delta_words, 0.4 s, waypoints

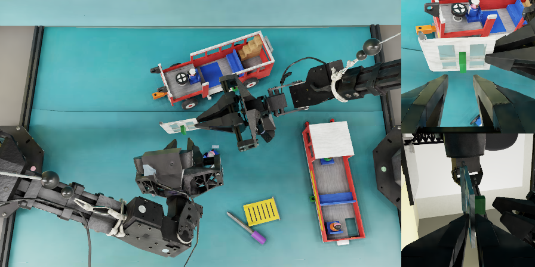R -7 681 228, -96 17 -22, 22 -3 -97, 4. L -43 666 183, 1 47 88, 98 -17 8, 22. Camera 809, -1 96 29, 100 1 0

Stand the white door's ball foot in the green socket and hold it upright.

R close 4 L right 2 down 10 away 23 ccw 2 close 1
